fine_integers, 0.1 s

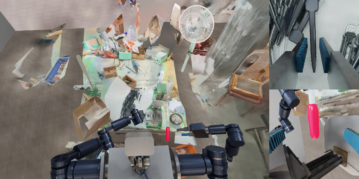R 213 -301 332, 13 84 -53, -9 -52 -85, 91. L 502 15 19, 34 1 -94, 3 -100 0, 19. Camera -84 15 1323, 56 -1 -83, -5 -100 -2
21263,-30091,33238,-21234,1703,-855,9072,50216,1484,1929,-30883,-534,-5449,1863

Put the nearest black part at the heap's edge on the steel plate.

21269,-30097,33248,-21232,1705,-860,9167,50202,1522,1706,-30888,-510,-5372,1856
